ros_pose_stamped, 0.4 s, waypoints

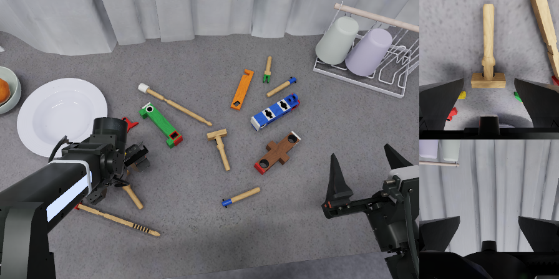R 246 -278 280, 99 -11 -9, 11 99 -1, 89. L 410 150 28, 20 9 -98, -37 93 1, 75. Camera 157 6 756, 36 -11 -92, -29 -96 1
right_pose: {position: {x: 0.2465, y: -0.2783, z: 0.2800}, orientation: {x: 0.037, y: 0.738, z: -0.038, w: 0.673}}
right_gripper: {position: 0.0889}
left_pose: {position: {x: 0.4100, y: 0.1495, z: 0.0283}, orientation: {x: -0.189, y: 0.976, z: 0.026, w: 0.108}}
left_gripper: {position: 0.0747}

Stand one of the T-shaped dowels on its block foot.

right_pose: {position: {x: 0.2465, y: -0.2784, z: 0.2800}, orientation: {x: 0.037, y: 0.738, z: -0.038, w: 0.673}}
left_pose: {position: {x: 0.4143, y: 0.1496, z: 0.0082}, orientation: {x: -0.183, y: 0.976, z: 0.025, w: 0.111}}
left_gripper: {position: 0.0740}
